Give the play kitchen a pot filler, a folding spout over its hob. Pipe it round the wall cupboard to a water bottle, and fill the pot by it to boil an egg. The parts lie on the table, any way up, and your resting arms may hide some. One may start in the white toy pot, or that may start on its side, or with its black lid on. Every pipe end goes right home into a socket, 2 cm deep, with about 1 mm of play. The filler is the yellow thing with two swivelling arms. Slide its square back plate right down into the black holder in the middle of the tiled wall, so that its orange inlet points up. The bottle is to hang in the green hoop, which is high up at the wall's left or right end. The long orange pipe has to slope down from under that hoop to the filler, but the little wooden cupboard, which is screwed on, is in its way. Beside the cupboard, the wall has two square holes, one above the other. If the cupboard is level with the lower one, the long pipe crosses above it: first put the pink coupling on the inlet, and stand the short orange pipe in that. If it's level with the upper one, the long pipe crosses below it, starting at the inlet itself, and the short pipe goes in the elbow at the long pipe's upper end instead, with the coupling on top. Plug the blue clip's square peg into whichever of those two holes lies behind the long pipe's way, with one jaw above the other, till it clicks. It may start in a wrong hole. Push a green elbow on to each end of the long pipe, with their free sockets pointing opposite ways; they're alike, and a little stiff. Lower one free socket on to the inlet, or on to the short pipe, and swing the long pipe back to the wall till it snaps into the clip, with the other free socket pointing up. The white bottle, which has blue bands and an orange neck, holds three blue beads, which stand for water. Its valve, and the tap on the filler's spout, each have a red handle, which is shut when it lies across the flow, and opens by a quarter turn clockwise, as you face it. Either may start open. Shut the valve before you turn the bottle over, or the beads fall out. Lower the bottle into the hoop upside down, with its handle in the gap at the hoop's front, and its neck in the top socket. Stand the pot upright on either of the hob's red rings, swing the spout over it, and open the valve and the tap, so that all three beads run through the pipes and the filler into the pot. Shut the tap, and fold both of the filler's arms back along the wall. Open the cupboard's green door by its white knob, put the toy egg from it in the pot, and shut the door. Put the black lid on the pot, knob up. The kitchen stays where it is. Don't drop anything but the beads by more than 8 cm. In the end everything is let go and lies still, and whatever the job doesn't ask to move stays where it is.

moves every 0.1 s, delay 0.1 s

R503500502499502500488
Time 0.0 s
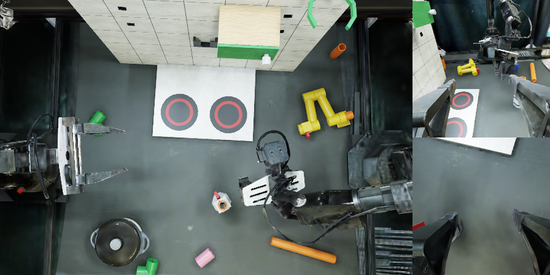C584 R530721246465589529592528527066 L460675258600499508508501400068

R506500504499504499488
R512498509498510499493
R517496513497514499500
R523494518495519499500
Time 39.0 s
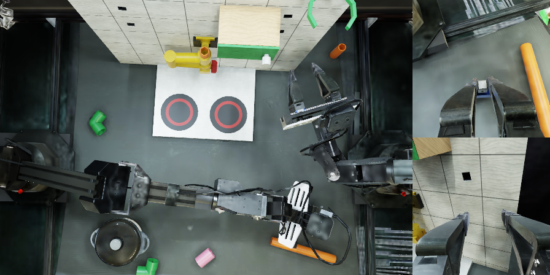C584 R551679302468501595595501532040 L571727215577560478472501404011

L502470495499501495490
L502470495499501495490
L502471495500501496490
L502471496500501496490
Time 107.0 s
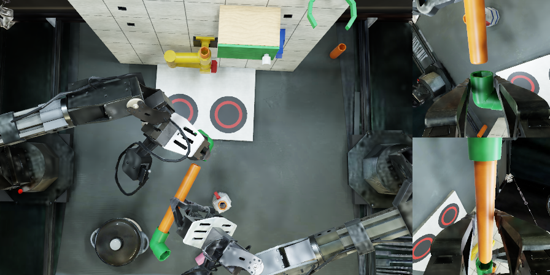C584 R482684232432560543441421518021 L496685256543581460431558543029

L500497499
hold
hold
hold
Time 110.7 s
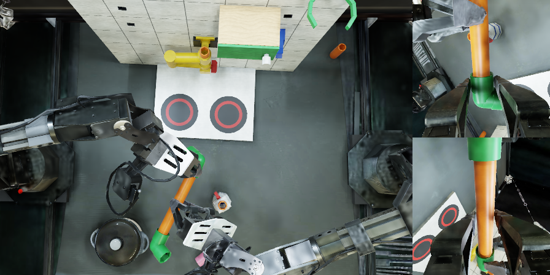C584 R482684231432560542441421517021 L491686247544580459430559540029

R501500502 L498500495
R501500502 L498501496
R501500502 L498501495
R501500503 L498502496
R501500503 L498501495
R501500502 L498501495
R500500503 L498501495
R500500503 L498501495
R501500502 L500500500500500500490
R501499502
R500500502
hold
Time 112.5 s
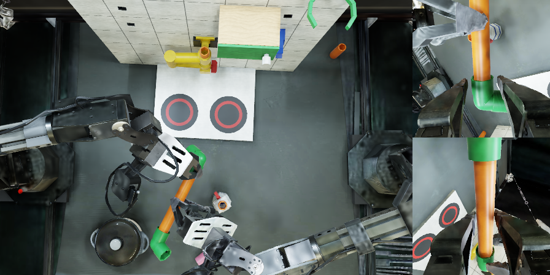C584 R482684232433560543441421518021 L491686247544580459430559540038

R500499498
hold
hold
L502503499
L503505498
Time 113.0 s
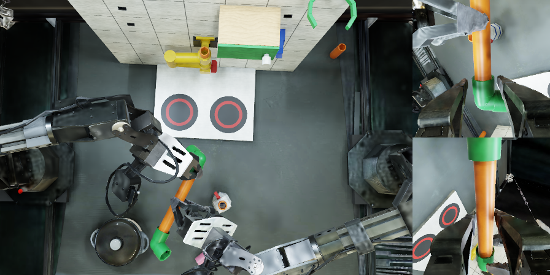C584 R482684232433560543441421518021 L491686247544580459430559540038

R500498498 L503508497
L502508497
L501508499
L501507499
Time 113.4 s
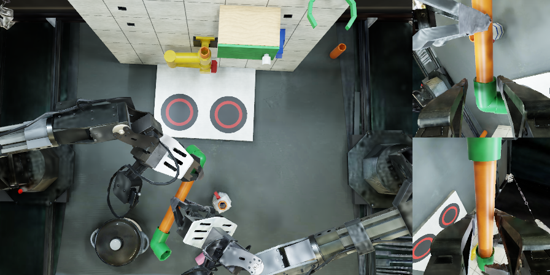C584 R482684232433560543441421518021 L492686246545580459430560540038

L501506500500500502463
L501505500500500501463
L502504500500500501472
L502504500500500501472
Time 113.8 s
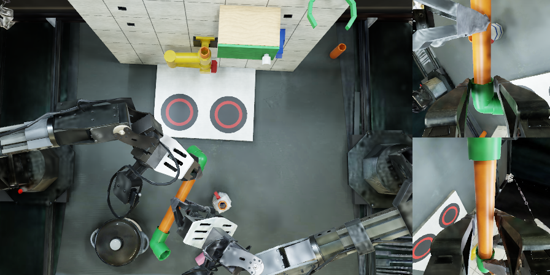C584 R482684232433560543441421518021 L492687246544580460430559540029

L501504499500501501472
L501504499
L501505500
L501504499
L502504499
R499498500 L501504499
L501504500
L502504499
L501504499
L501504500
L501504499
L502504499
L501504499
L502504499
L501504499
L501504499
L501504499
L502504500
L502504500
L502504500
L501505500
L502504500
L502504500
L502504500
L502504500
L501504500
L501505499
L500505497
L499505495
L497506493
L496506491
L494506490
R500500503 L495506490
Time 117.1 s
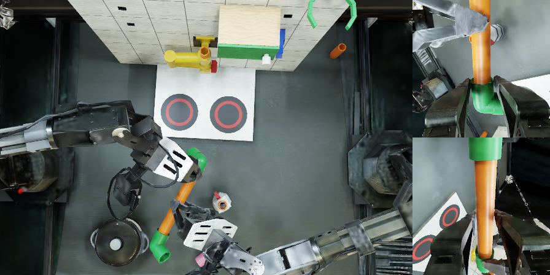C584 R482684231432560542441421518021 L492687245545580460430560540029

R500499503 L495505490
R501500504 L495506491
R501501505 L495506491
R501501505 L496506491499501503490
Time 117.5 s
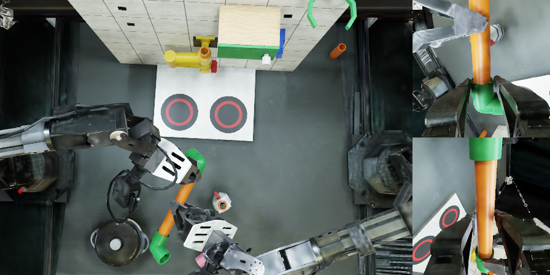C584 R482684231432560542441421517021 L491687245546579461430560540029

R501501505 L496506492
R501501504 L496505491499502502490
R501500505 L496505491500502502490
R501501505 L496505491500502502490
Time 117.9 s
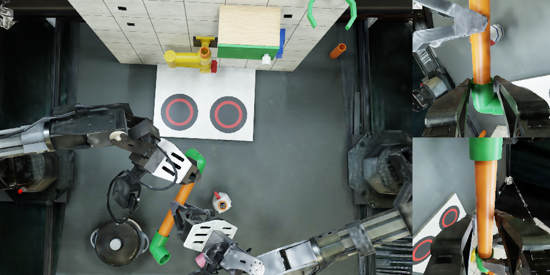C584 R482684230432560542441421517021 L491687245546580461430560539029

R501500505 L496505491
R501500504 L496505491499502502490
R501501504 L497504491499502502490
R501501504 L495505490499502502490
R501500505 L494506488499502502490
R501501505 L493505486499502502490
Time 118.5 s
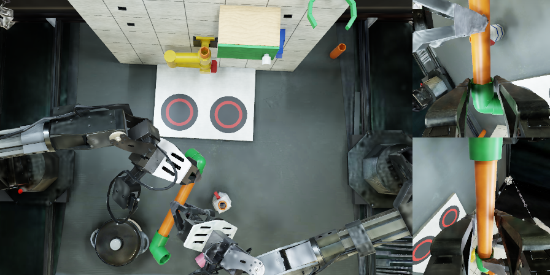C584 R482684231432560542441421517021 L491687245547579461430560539029

R501501504 L492507484499503503490
R501501504 L492506483499503503490
R501500505 L492506483500504503490
R501500506 L493505486500504502490
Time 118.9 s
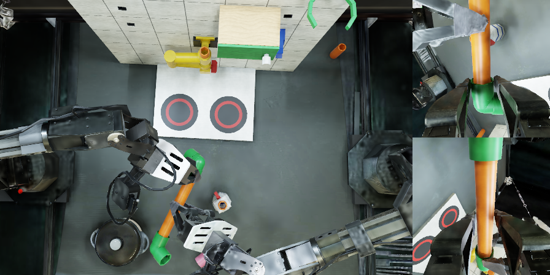C584 R482684230431560541441421517021 L491687244547579462430560538029

R501501506 L495505488500504502490
R501501505 L497503492500503502490
R501501506 L499502496500503502490
R501501506 L499504496500503502490
R501501506 L500502499500503502490
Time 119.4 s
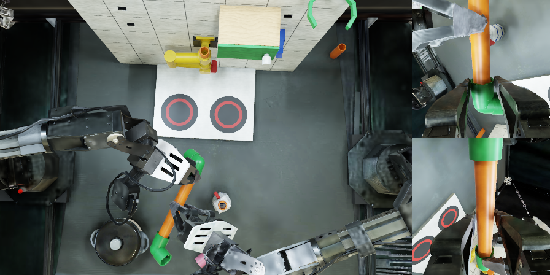C584 R482684230431560542441421516021 L491687244547580462430560538029

R501501507 L502501501
R501501506 L502501503
R500502504 L502502501499501501514
R501502502 L502501500500500500510
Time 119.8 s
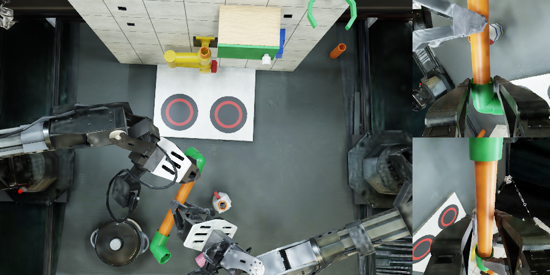C584 R482684232432559543441421517021 L491687245545580461430559539034

L501501500500500500508
R501502495 L502501501
R501503491 L503502502
R501502490 L505504504
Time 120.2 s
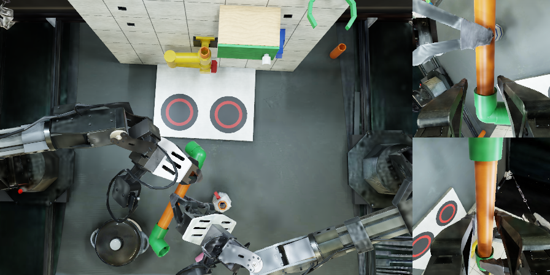C584 R482683234433559545442421517021 L491687245545580461430559539038

R501502492 L505504503
R501502492 L506503504
R501503492 L506501504
R501502492 L505499504
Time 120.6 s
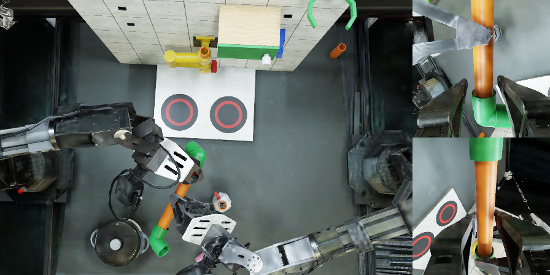C584 R482683234433559545442421517021 L492689245544580460429558539038

R501502492 L504498504
R501501492 L504497504
R501503492 L504498504
R501502492 L503498503
R501502492 L503497504
R501502492 L503498503
R501502492 L504498504
R501502492 L503498503
R501502493 L503498503
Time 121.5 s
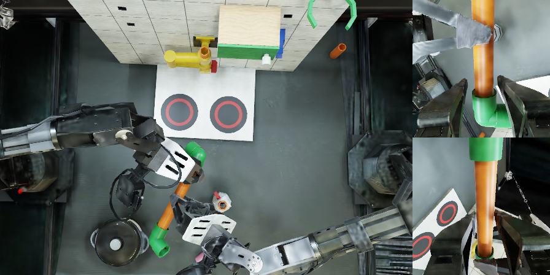C584 R482684234433560544441421518021 L492689245544580460429558539038

R501502494 L503498504
R501501494 L503498504
R501501494 L503498504
R501501494 L503498504
R501501495 L503497504
R501501494 L503497504
R501501495 L503497504
R501501494 L504498504
R501501495 L504498504
R501501495 L503498503
R501501495 L502499503
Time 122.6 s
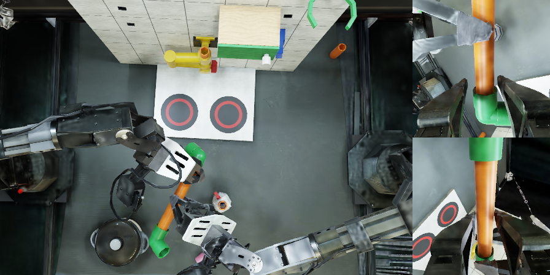C584 R482684234433560544441421518021 L492689245545580460429559540038

R501501495 L502498503
R501501495 L502498503
R501501495 L502499504
R501501495 L503498505
R501501495 L503498507
R501501495 L503497510500500498500
R501502495 L503498511
R501500496 L503498510
R501501496 L503499508499500499500
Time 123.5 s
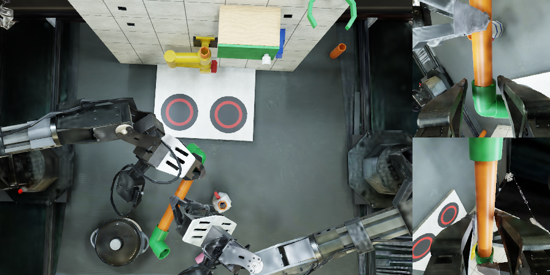C584 R482684233433560543441421518021 L493688248546580460430560540038

R501501497 L503498506
R500501498 L502498506
R501501497 L502499506
R501500497 L502499506500499499462
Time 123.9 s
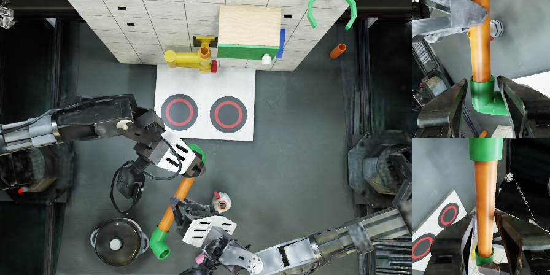C584 R482684233433560543441421518021 L493688248545579459431560540038

R501501497 L503498506500499499462
R500501497 L502499505501499499472
R501501497 L502499505501499499473
R501501497 L502498505500499499473
L502499505
R501501497 L502499505
R500501498 L502499505
R500502498 L502499504
R500501498 L502499505
L502499505
R500501498 L502499505
R500501498 L502499505
R501501497 L502499505
L502499505
L502499505
R500501498 L501499504
L501499504
